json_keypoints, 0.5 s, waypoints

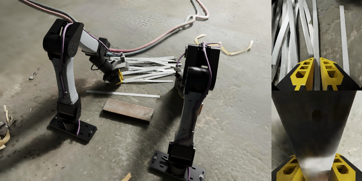R 347 -171 33, -2 -1 -100, 73 -69 -1, 31. L 321 163 17, 22 -57 -79, -92 -39 3, 14. Camera -387 -235 841, 61 27 -74, 40 -92 -1
{"right": {"points": [349.6, -169.3, 153.3, 328.6, -153.1, 33.6, 365.5, -187.9, 33.1]}, "left": {"points": [295.1, 231.4, 112.7, 306.0, 156.8, 17.8, 336.9, 170.0, 16.9]}}

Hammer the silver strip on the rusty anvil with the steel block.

{"right": {"points": [349.7, -170.1, 153.4, 339.9, -163.7, 33.5, 354.4, -177.4, 33.3]}, "left": {"points": [296.5, 232.0, 114.2, 315.8, 159.8, 19.8, 334.1, 167.7, 19.6]}}
